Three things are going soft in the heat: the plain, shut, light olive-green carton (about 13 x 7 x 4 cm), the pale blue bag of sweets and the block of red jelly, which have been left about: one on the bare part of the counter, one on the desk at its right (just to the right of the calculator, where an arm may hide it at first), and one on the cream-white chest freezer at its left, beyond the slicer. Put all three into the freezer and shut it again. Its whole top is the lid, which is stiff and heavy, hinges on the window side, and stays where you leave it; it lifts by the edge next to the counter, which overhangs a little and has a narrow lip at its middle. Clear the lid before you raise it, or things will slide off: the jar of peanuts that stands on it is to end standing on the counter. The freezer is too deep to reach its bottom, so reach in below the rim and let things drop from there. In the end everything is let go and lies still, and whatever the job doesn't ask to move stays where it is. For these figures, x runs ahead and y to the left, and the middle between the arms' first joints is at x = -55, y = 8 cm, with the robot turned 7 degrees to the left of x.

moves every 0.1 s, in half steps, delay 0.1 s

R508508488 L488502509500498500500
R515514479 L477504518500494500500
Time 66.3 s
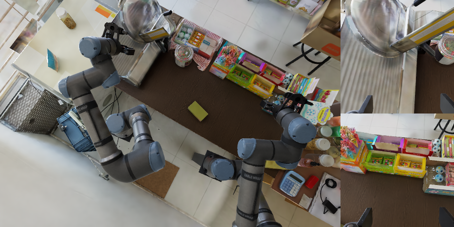C580 R626724301518586547593501462087 L444725377519586547592501461088

R536534449498504501500 L445510545500486500500
R554552423498506501500 L415514568500478500500
R577574388498508501500 L375522598501468497500
R596592361497510499500 L345528621501460497500
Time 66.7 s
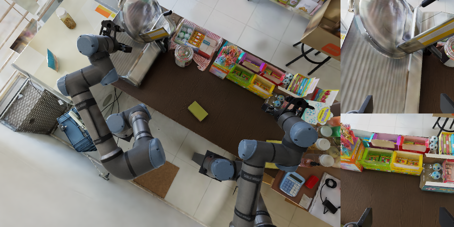C580 R630727296519587546592501461087 L439726382516586548594501466088

R608606342497512499500 L323534636501456497500
R616614330496514500500 L312538645504454499500
R617618323496516501500 L304542648504454499500
R618620318498516501500 L300548647504454499500
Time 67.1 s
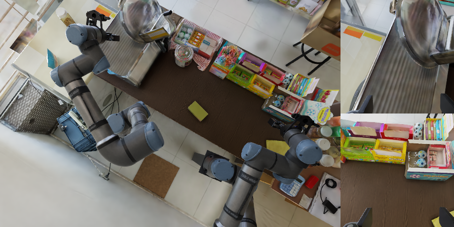C580 R643739278521587544590500457087 L420730397509586550598500483088

R617622317498518501500 L300556647504454500500
R616624315498518501500 L299564645504454500500
R616624315498520501500 L303576644504454500500
R618626314500520500500 L306586641504454500500
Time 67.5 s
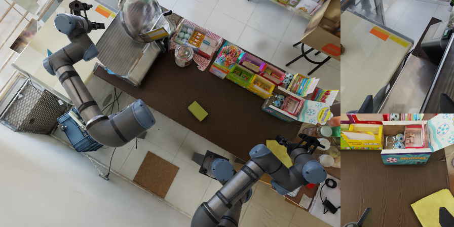C580 R657754257524588541587500450087 L396736415499585552600500502088

R619626316500518500500 L311600638504454500500
R622626317500518500500 L314610635504456500500
R625628320502516499500 L320620633504456500500
R629628325502516499500 L324626631504456500500
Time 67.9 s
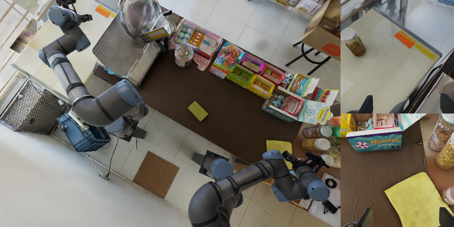C580 R672768235527588539583500444087 L373748432489584553598500520088

R636632331504516499500 L327634628503458501500
R640632336504514499500 L329638627503458503500
R647634344503514497500 L332644624503460503500
R652636350505514496500 L333648623503460503500
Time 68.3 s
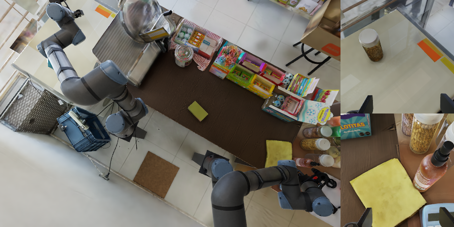C580 R688784215530588538579500438087 L352763447480584551593500537088

R658640361505514496500 L335650623503460501500
R661642368505514496500 L337652622503460501500
R653632382505514496500 L350642610503464501500
R643624394505512496500 L362632602503468501500
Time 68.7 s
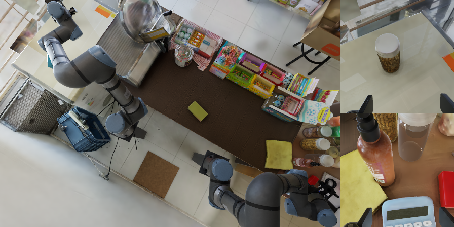C580 R707800199533586538575500434087 L333781462471583548585500552088

R614600419503510497500 L390608580503474501500
R590578439503508497500 L415584563503480501500
R557550460 L445556541501486502500
R534530478 L466534524501492502500
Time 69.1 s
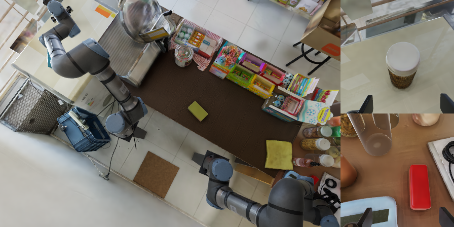C580 R722812188536585538572500430087 L319794473465582545579500562088

R519516488 L482518514
R509508494 L490508508
R505504496 L495504504
R503502497
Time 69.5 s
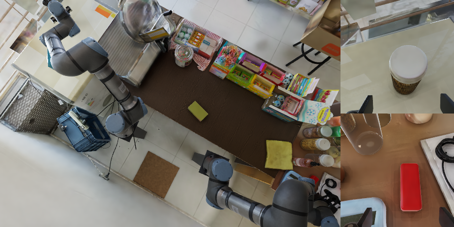C580 R725815186537585538571500430087 L315798475463582544577500564088

hold
hold
hold
hold
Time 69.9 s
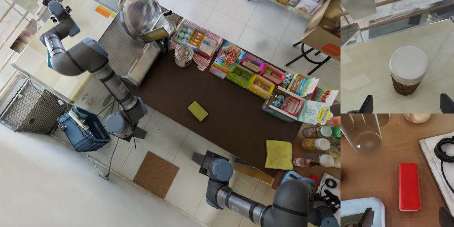C580 R725815186537585538571500430087 L315798475463582544577500564088

hold
R509504507500500500476 L496508512
R520506514500500500476 L492516524
R543522528500500500476 L478546547
R564536542 L465574565
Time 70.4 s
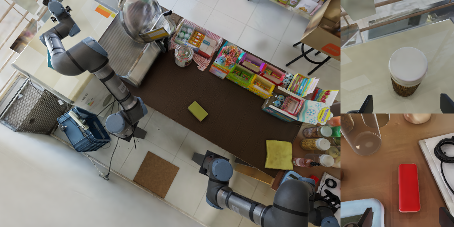C580 R726816186537585538571500430079 L315799476463582544577500564088

R565552545500500500491 L458590568
R561564547 L455598567
R548562539 L461588554
R536558531 L467576543
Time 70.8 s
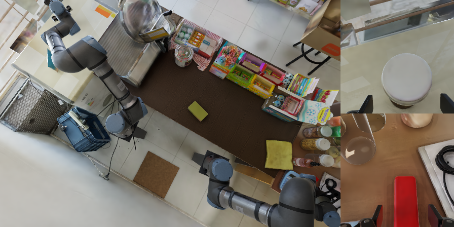C580 R734821191537585538571500430063 L310808484463582544577500564088

R521540522 L479552528
R514526514 L486534518
R507514508 L493518509
R504508505 L495510504
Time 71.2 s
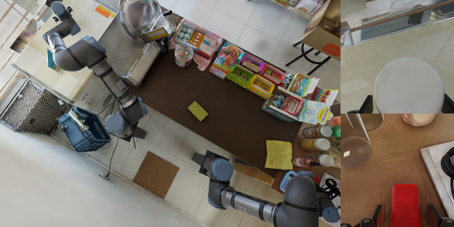C580 R737826194537585538571500430063 L307815488463582544577500564088

R501504502 L498504501
hold
hold
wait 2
R500500500500500500460 L500500500500500500460
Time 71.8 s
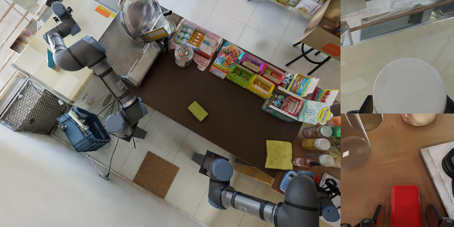C580 R737827194537585538571500430063 L307816488463582544577500564088

R500502500500500500460 L500502500500500500460
R500502500500500500460 L500502500500500500460
hold
R500502500500500500460 L500502500500500500460
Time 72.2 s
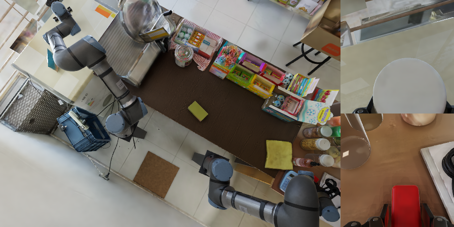C580 R737827194537585538571500430040 L307816488463582544577500564073

R500502500500500500466 L500502500500500500460
R500502500500500500471 L500502500500500500460
R500500500500500500472 L500502500500500500460
R500500500500500500472
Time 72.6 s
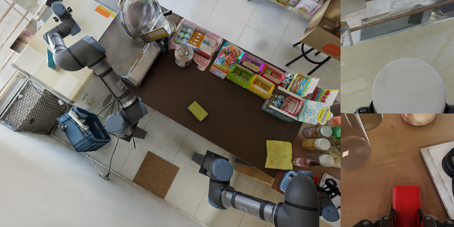C580 R737827194537585538571500430027 L307816489463582544577500564071

R500490500 L500488500
R498482501 L500474500
R496456500 L507434495
R493430498 L510394492
R473398496 L529344480502506499490
R454374492 L546310469502508499490
R423358489 L572294453502514499490
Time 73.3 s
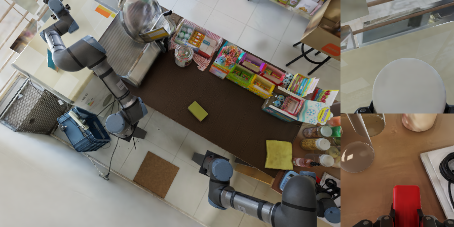C580 R736821194537585538571500430027 L308806487464582544577500563071

R399352488 L590288439500516500490
R377354494 L609290427501518502490
R365358501 L623296420501520502490
R354368516 L633304411501522502490
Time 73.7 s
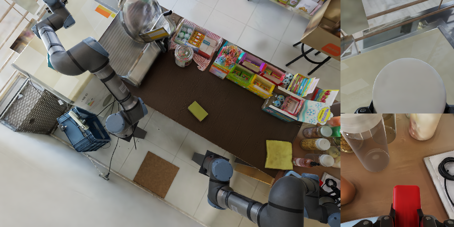C580 R725804193537585538571500430027 L318782481467582546581500559071

R346378530500498500490 L642310408500524500490
R344392552500496500490 L649318403502526499490
R343406570500494500490 L654324399502526499490
R344422591500492500490 L659332397502526499490
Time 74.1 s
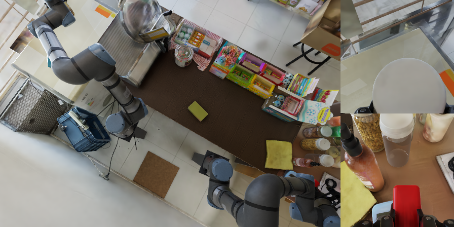C580 R707789196537585538571500430027 L334760470471582549586500551071

R346434606500490500490 L664338393503526501490
R351446619500490500490 L668344391501528502490
R356456627499488498490 L671350388501528502490
R363464638499488498490 L676358384500530500490
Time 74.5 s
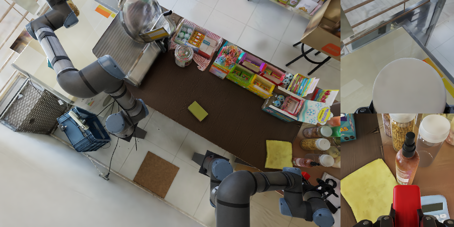C580 R689780209535585539574501433027 L353741458477582552591500541071

R368470644499486498490 L679364381500530500490
R374476650500484500490 L682376377502530499490
R378482655500482500490 L686384371502532499490
R384486659500480500490 L689400368502532499490
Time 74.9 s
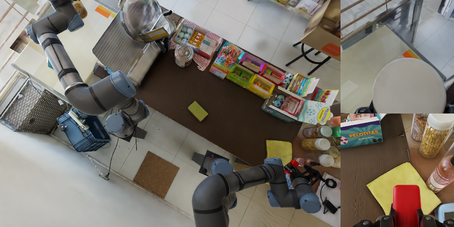C580 R673776226533585541578500437027 L374725444483582554596500530071

R387490662502480499490 L694412364500534500490
R391494665502478499490 L697432361501534502490
R393496666502478499490 L700450357501536502490
R393500666502478499490 L702472357503536501490
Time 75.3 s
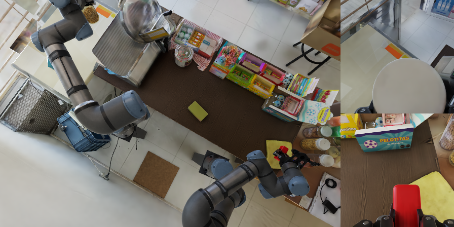C580 R660775246529585544583500444027 L396714428491582556599500516071

R394504668500480500490 L704492358502538499490
R392508667500480500490 L705514360502538499490
R389512666500482500490 L706530363500540500490
R385516661502484499490 L706548368500540500490
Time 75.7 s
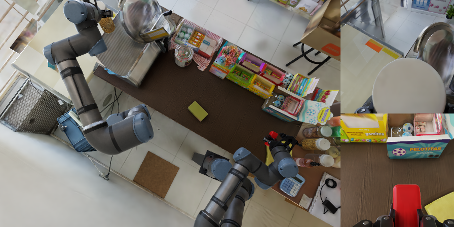C580 R647776266525585546587500452027 L421713412499582557600500501071

R382520658502486499490 L706560372500542500490
R378526655502490499490 L704574379500542500490
R375528652502490499490 L702582384502542499490
R372532651502492499490 L702592391502544499490
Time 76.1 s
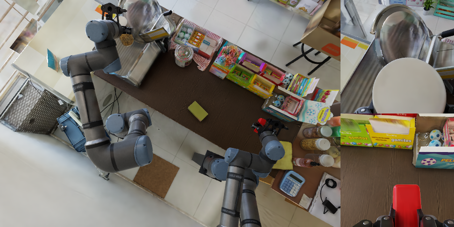C580 R633779286522585547590500457027 L446720397509582556599500484071

R369538648502494499490 L702598395502544499490
R368542644 L700606402502544499490
R367548642 L699612405502544499490
R367556638 L697620410502542499490
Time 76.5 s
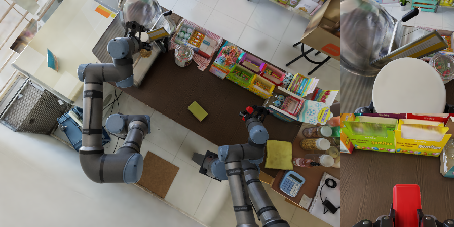C580 R618783304521585548591500459027 L470732385520582553594500466071

R366562636 L694626415500542500490
R369572631 L690636421500542500490
R370582628 L688644426500540500490
R377598619 L681654436502538499490
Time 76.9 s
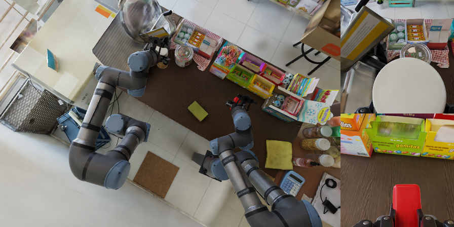C580 R603791320521585548591500460027 L493747375529582549587500450071

R382612611500502500490 L675664442502536499490
R396622597 L662676454502532499490
R410628583500504500490 L653686464502530499490
R430622562 L630684475500524500490
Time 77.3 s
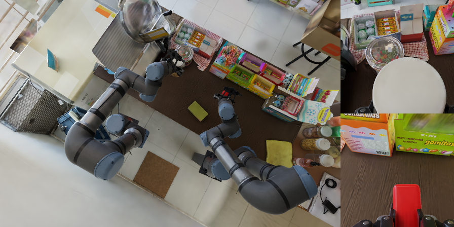C580 R589804333521585548591500459027 L515767369536582544578500438071

R447614546 L609678483500520500490
R465596531 L579656488500514500490
R476584520 L557636493502510499490
R485566512 L535610495502506499490
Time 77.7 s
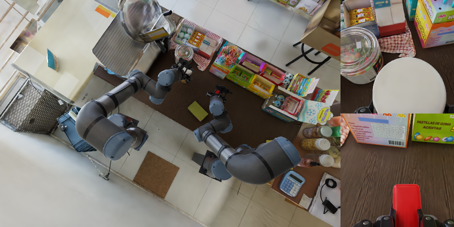C580 R581818340522585548591500458027 L528788366539582541572500431071

R492554507 L520588496
R497540503 L512564497
R499530503 L506546498
R499520503 L504526499
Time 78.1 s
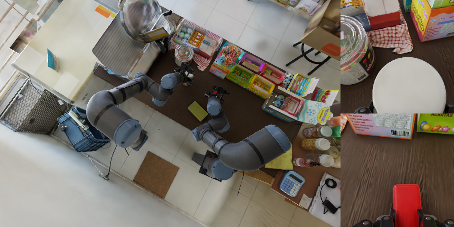C580 R580825341522585548591500458027 L532800366540582540571500430071

R500512500 L502514499
R500506500 L502506499
R500502500
hold
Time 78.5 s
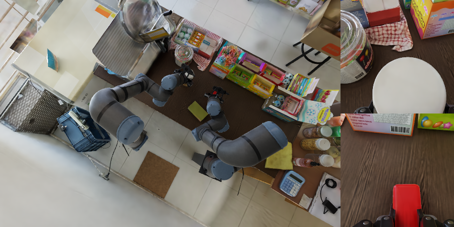C580 R580827341522585548591500458027 L532803366540582540571500429071

hold
hold
hold
R499498503500502500540 L500496500500500500517
R500496500500502500540 L500496500500500500517
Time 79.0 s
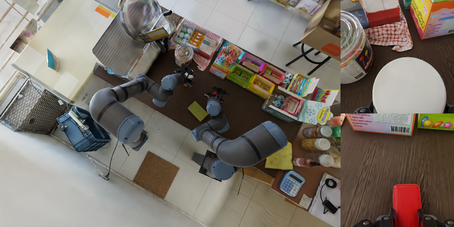C580 R580827341522585548591500458027 L532803366540582541571500429071

R500496500500500500540 L500496500500500500517
R499496503500500500540 L500496500500500500517
R496486495500500500540 L494486496500500500516
R494476490500500500536 L489476489
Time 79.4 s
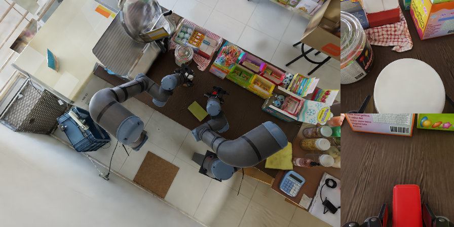C580 R580827341522585548591500458058 L532802366541582541571500429088

R492444469500500500521 L469446476
R493418449498500501520 L451418463
R512386420496502501511 L414388456497496503500
R530362396493502503500 L384366455493494505500
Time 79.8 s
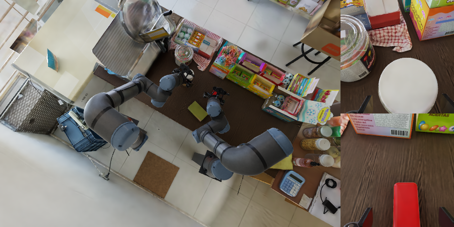C580 R579821338522585548591500457086 L529796363540582541571500430088

R559352376491504504500 L351360464490490508500
R582350365488504507500 L326360474489486511500
R607358357486506508500 L309366485487484511500
R625364352486508508500 L298370495487480511500
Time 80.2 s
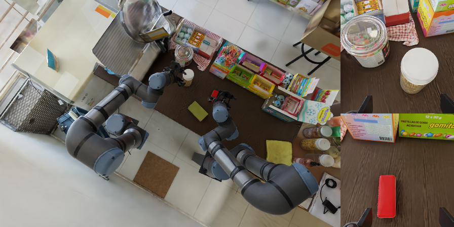C580 R585804325522587544590500456087 L513780360536584540574500432088

R635372352484508508500 L291378503485478512500
R644378353484510508500 L286382509484478513500
R649384354484510508500 L282390514483476511500
R653388352486512508500 L282396519481476512500
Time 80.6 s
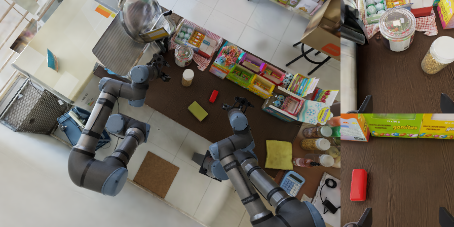C580 R601788308520590538588500453087 L488764360528588538579501439088

R655392353487512510500 L280404524481474512500
R657394353488514509500 L277410529481474512500
R659398352488514509500 L274418533480472510500
R658400350490516508500 L272424538480472510500
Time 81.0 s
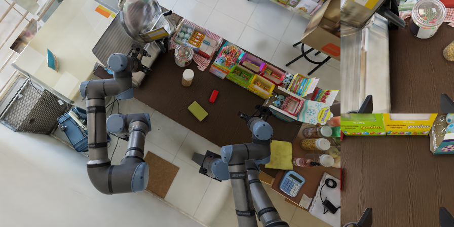C580 R620775291519593531586500448087 L461753364520592533585501448088

R658404350490516508500 L268432539480472508500
R660408349490516508500 L265438543480472508500
R660410349492516507500 L263446543481472507500
R660412349492516507500 L261450542481474507500
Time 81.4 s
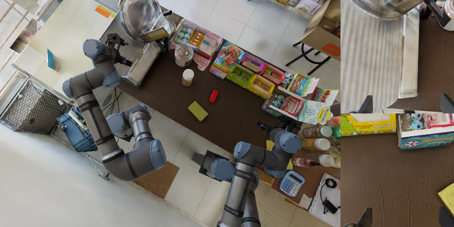C580 R639763273518595526582500443087 L434744369512595527591500458088

R646420363493514505500 L258460541483474507500
R633428375493512505500 L256468542483474505500
R605444401495510504500 L255484542484474504500
R582456423497508503500 L255496542486474503500
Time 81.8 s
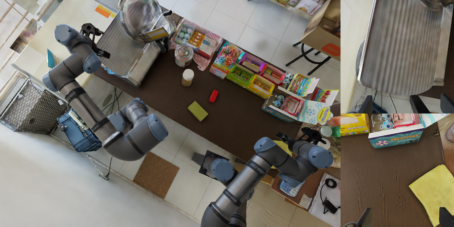C580 R657754257517596521578500438087 L405738374507597521595500468088

R553472449 L255516544486474503500
R533482468 L257532544488474503500
R517490483 L262554546488474503500
R508496493 L267572546488474503500
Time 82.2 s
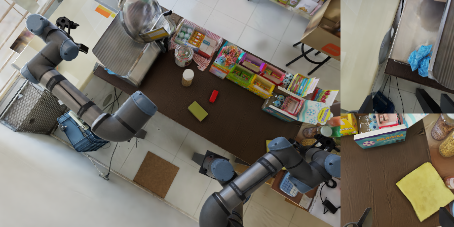C580 R665750249517597520576500435087 L376739380504599516598500479088

R503498497 L275594550487474501500
L281608549487474501500
L288624551489472500500
L294634551489472500500
